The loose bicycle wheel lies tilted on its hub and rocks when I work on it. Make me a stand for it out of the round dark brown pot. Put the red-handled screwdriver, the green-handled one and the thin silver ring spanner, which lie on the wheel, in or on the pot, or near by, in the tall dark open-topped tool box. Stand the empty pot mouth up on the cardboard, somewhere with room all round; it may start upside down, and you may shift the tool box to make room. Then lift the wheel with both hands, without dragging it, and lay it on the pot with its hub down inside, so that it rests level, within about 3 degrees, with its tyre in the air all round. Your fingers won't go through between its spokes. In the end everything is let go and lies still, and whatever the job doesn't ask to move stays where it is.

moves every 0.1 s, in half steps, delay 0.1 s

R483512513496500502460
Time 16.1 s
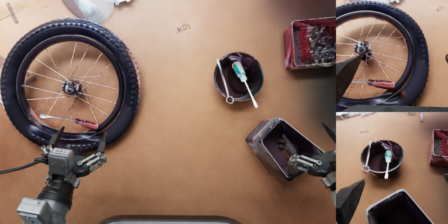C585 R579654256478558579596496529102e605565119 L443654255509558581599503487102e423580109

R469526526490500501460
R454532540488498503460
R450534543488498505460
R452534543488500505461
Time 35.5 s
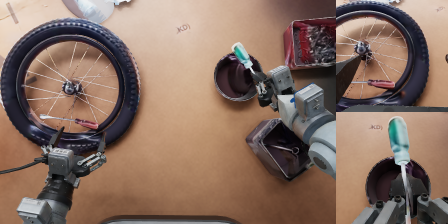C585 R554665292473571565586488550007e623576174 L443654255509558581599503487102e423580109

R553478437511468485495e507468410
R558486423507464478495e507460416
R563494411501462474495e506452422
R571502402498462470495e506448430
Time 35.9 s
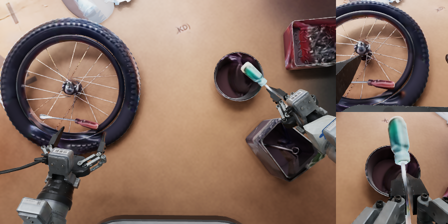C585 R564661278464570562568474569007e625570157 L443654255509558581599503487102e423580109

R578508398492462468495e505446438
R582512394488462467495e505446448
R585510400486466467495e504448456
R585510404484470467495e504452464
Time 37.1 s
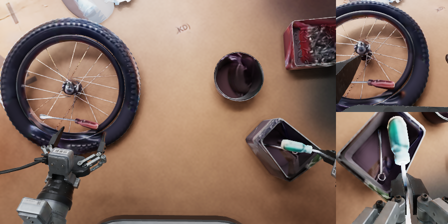C585 R596664239478593530512472595007e626550139 L443654255509558581599503487102e423580109

R504500498
hold
hold
hold
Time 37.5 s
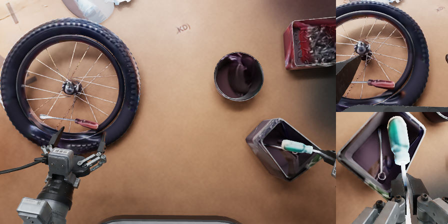C585 R597664239479593530512472595007e627550139 L443654255509558581599503487102e423580110

R496522502 L496504500500506502460
R490544501 L492510502500514506460
R486564501 L484516501499520510460
R484572501 L484518503499524512470
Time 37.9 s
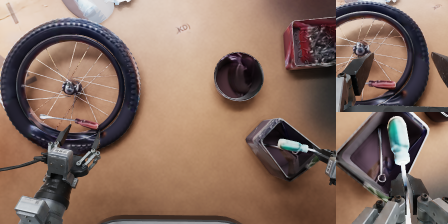C585 R595670240479593531512471595007e627552141 L443655255513558580598505481067e419579111

R488554501 L486516501499518510482e447492521
R484552501496500496495 L484516503499520510491e445492525
R482562507494500492495 L484522501499526512500
R480546505 L482516503499518510500
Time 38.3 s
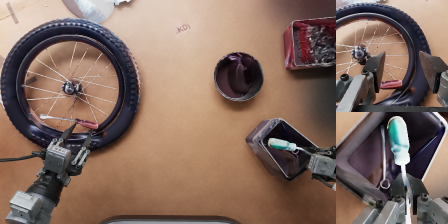C585 R593681240481594529511473595007e626560146 L441658255521560577593512465044e408578115

R482542505496500494495 L482518501497520510500
R482550507497500488495 L484520501499528514500
R478548503496500494495 L474524507501532518500
R486536499 L478528503499532516500
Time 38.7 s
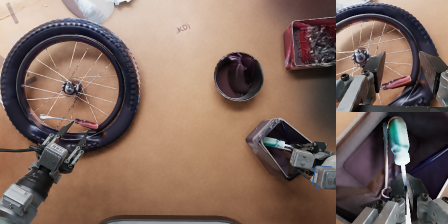C585 R589691241487595527510474596007e623568150 L438661256529562573584519450043e397575121

R502518500500500498516 L476526503497532516500
R498508500500500500516 L476526503497532516500
R498502500500500500513 L478526503499532514500
L478528503499532514500
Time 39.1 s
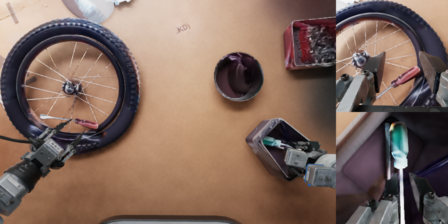C585 R589694241488596527510474596019e622571150 L434666257539566564567527431043e386573131

R498478496 L476528501497532516500
R498452494 L476526503499532516500
R496432504500498502525 L480522503499528514500
R487428513500498502525 L480522501497522512500
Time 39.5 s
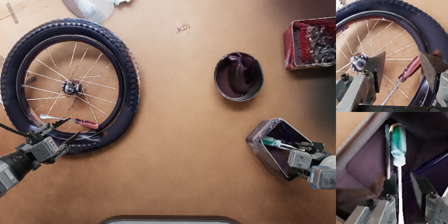C585 R589688241488596526510475596024e624567150 L431671257545571554547533418043e379571141

R485426519502496502517 L484518503499520510500
R472436529500494504505 L484518503499522510500
R466446538500494504500 L484518501499522510500
R459448546500494506500 L482518503499520510500
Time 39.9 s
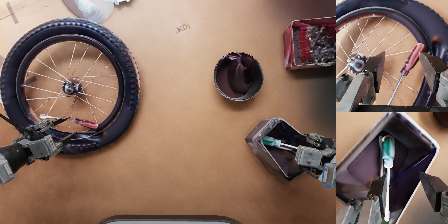C585 R585675245485596525508476597045e627562152 L428674257548574546531535412043e375570147

R453478548500494506500 L484518501497520510500
R451506553500494504500 L484516501499520510500
R449524551498496504500 L484516503499520510500
R468516536 L488512501498514508500
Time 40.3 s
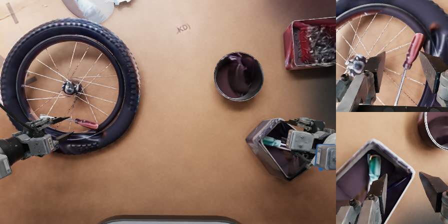C585 R576672254481595524504477597045e626569160 L426677258549578539515536408043e373570153

R470516536500496504500 L488510503500514508500
R462524542500494504500 L488512501500518508500
R451528551500494504500 L484516501499518510500
R468518532 L486510503500512506500
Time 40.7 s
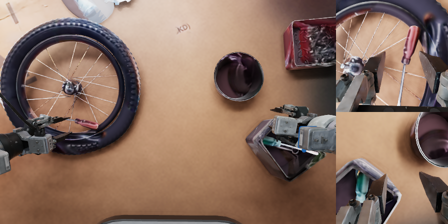C585 R569676263478595523502477597045e621578167 L424679258549581533502536407043e372571158

R472516531498498502500 L490510501500510504500
R470520532498496502500 L488510501500512506500
R466518534 L490510501500512506500
R477516527500496502500 L492508502500510506500
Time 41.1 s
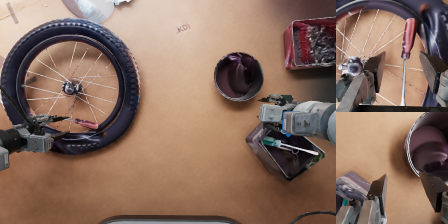C585 R562679269476595522500477597045e617585174 L422681258549583528493536407043e372572161

R481514521 L492508500500508504500
R489508511 L496504500
R489506509498498502500 L494504500498502502500
R489508509 L496504500
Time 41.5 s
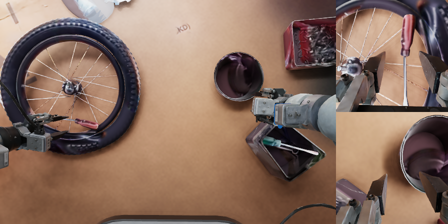C585 R559681273475594522499477597045e614589178 L422682258548584526488536407043e372572162

R489508511 L496502502500504502500
R490508507 L496504500
R489506509 L498504500500502502500
R489506509500498502500 L496504498500502502500
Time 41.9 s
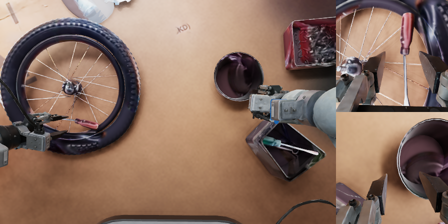C585 R557683275475594521499478598045e612590180 L421682259548584525485536408043e372573163

R492506508
R496504504
hold
hold
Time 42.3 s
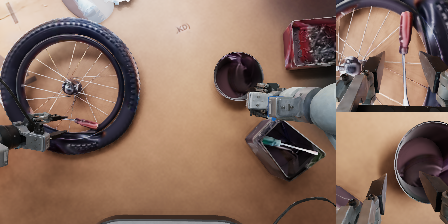C585 R556683276474594521498478598045e610592181 L421683258548584525485536408043e372573163

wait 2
R496518500 L506516504500504506500
R494534502 L512532507501506510500
R490554501 L522538509504506508500
R490564503 L518540509502504508500
R492560502 L515536511502502508500
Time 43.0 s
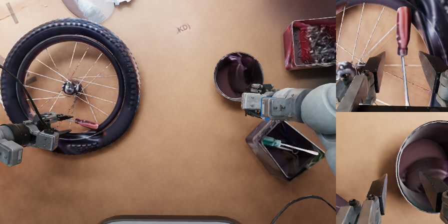C585 R554691277473594521498477597045e608594182 L422689259543587524478535409043e375577165

R496552502 L516534509502502506500
R498538506 L514530507
R496532504 L510528507
R500518502500500500460 L504516504500500500460
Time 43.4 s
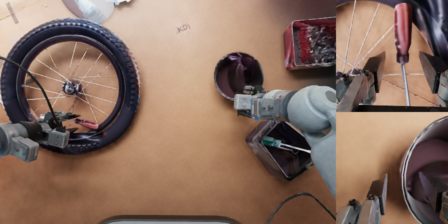C585 R552700278473594521498478597045e603597184 L425696261540589524476535410043e378582167

R502508500500500500460 L502504502500500500460
R502500502500500500466 L502498502500500500469
R502500502500500500486 L502500500500500500482
L502500500500500500482
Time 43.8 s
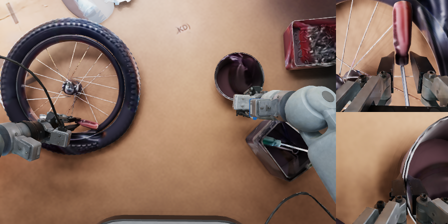C585 R552702278473594521498478598005e602598184 L425697261540589523475535410020e379583168

L502500500502500500482
hold
R500496500 L502490500
R500492500 L502482500
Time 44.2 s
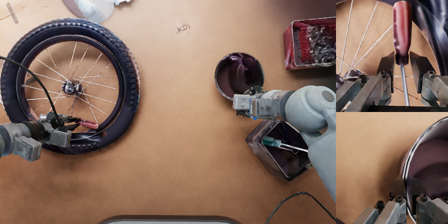C585 R552702278473594521498478598005e602598184 L425697261539589524475535410020e379583167

R500482500 L502456500
R502478500 L504440502
R500482502 L504454504
R500488502 L510462503
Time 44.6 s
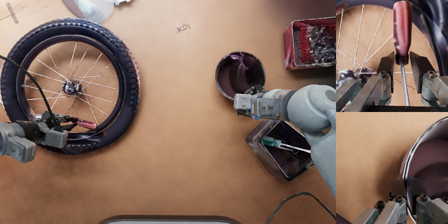C585 R552699278473594521498478598005e603597184 L426689261539589524476535410020e376579166

R500490500 L510466497
R502490500 L510462503
R500490500 L508468502
R500492500 L506474500
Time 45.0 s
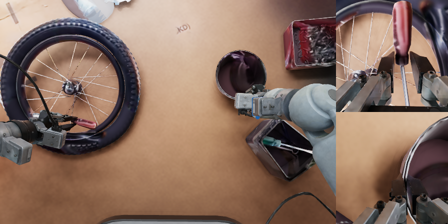C585 R552697278473594521497478598005e604597184 L428683261539589524476535410020e374576165

R500494500 L504480502
R502494500 L504484500
R502494500 L504484500
R502494500 L502484500
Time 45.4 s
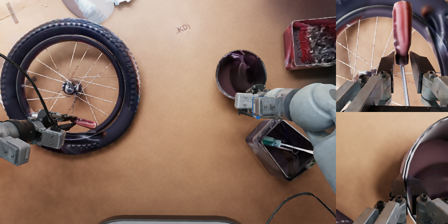C585 R552696278473594521497478597005e604597184 L429679261540589524476535410020e373575165

R500494500 L502484502
R500496498 L500488502
L500494500
hold
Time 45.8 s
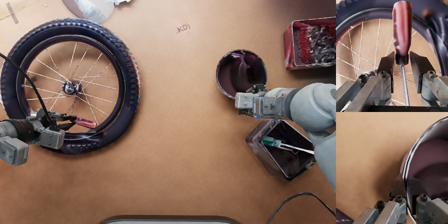C585 R552696278473594521497478597005e604597184 L429677261540589524475535410020e372573165

hold
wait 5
R478500499500496500496
R456500496500492500496
R430498492500486500496
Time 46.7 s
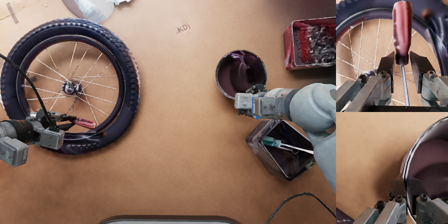C585 R550696278473594520497478598005e604597184 L429677261539589524475536410020e372573165

R424498492500484500496
R428498494500486500496
R430498492500486500496
R426500492500486500496
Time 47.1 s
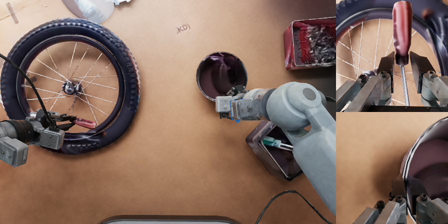C585 R537695276472594517487479597005e599600187 L429677261539589524475536410020e372573165

R424498492502486500496
R426498492502486500496
R426500490500484500496
R430500492500486500496
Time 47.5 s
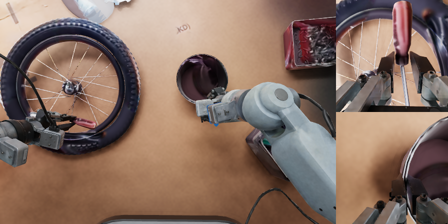C585 R523695274470594515478478595005e594603190 L429677261539589524475536410020e372573165

R454518496500490500496
R476534499
R492536500
R496528498
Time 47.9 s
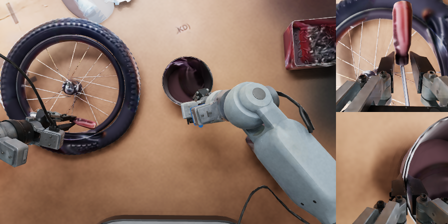C585 R514699273469594513474478594005e589605193 L429677261539589524475536410020e372573165

R500516500500498500531
R500506500500498500531
R498502502502498500525
R498500502502500500508
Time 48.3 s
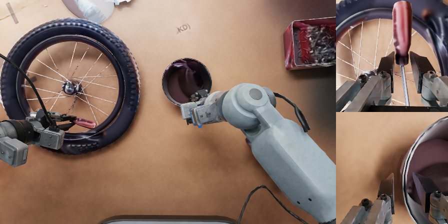C585 R514702273469594513473478594031e588605193 L429677261539589524475536410020e372573165

R498502498
hold
hold
hold
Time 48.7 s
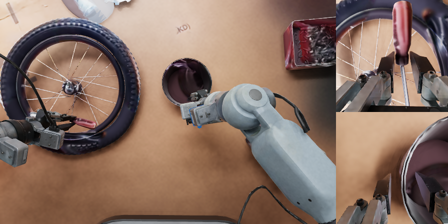C585 R514702273469594513473478594035e588605193 L429677261539589524475536410020e372574165

R506478496 L524498503
R512454495 L546496506
R514434495500502504518 L574494508
R510426493502504508518 L578494508
R511428491502504508513 L578492508
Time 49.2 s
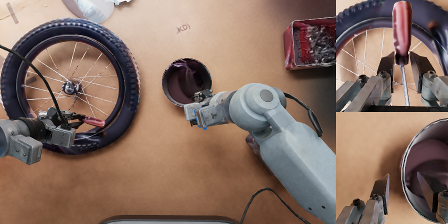C585 R517693271468594513474478594044e592603191 L437676262539589524476535410020e375578166

R503436488501508516500 L578492508
R497440486501512522500 L580494510
R501448482499512522500 L582494510
R497446484501512522500 L580492510
